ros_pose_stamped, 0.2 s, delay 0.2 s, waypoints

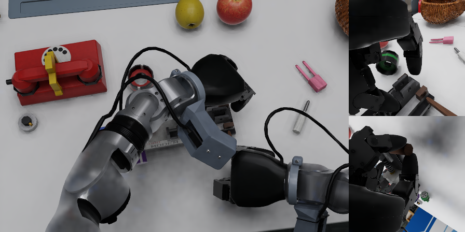R 193 -98 40, 40 2 -92, -12 99 -3, 15, tips 5 73 125, 4 95 121, -41 42 60. L 309 -75 55, -10 -6 -99, -31 95 -3, 45, tips 3 -58 120, -1 -117 127, -40 -49 61. Camera 54 30 776, 34 -3 -94, -8 -100 0
right_pose: {position: {x: 0.1932, y: -0.0982, z: 0.0403}, orientation: {x: -0.062, y: 0.977, z: -0.001, w: 0.204}}
right_gripper: {position: 0.0146}
right_thumb: {thumb_x: 0.0053, thumb_y: 0.0732, thumb_z: 0.1255}
right_index: {index_x: 0.0042, index_y: 0.0949, index_z: 0.1208}
right_middle: {middle_x: -0.0409, middle_y: 0.0418, middle_z: 0.0598}
left_pose: {position: {x: 0.3092, y: -0.0753, z: 0.0552}, orientation: {x: 0.154, y: -0.986, z: 0.024, w: 0.056}}
left_gripper: {position: 0.0446}
left_thumb: {thumb_x: 0.0032, thumb_y: -0.0578, thumb_z: 0.1203}
left_index: {index_x: -0.0011, index_y: -0.1169, index_z: 0.1270}
left_middle: {middle_x: -0.0396, middle_y: -0.0488, middle_z: 0.0606}

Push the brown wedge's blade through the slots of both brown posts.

right_pose: {position: {x: 0.1938, y: -0.0982, z: 0.0403}, orientation: {x: -0.061, y: 0.977, z: 0.002, w: 0.205}}
right_gripper: {position: 0.0000}
right_thumb: {thumb_x: 0.0053, thumb_y: 0.0733, thumb_z: 0.1254}
right_index: {index_x: 0.0041, index_y: 0.0952, index_z: 0.1208}
left_pose: {position: {x: 0.3091, y: -0.0745, z: 0.0534}, orientation: {x: 0.156, y: -0.986, z: 0.018, w: 0.053}}
left_gripper: {position: 0.0098}
left_thumb: {thumb_x: 0.0043, thumb_y: -0.0619, thumb_z: 0.1198}
left_index: {index_x: -0.0001, index_y: -0.1129, index_z: 0.1264}
left_middle: {middle_x: -0.0396, middle_y: -0.0488, middle_z: 0.0605}
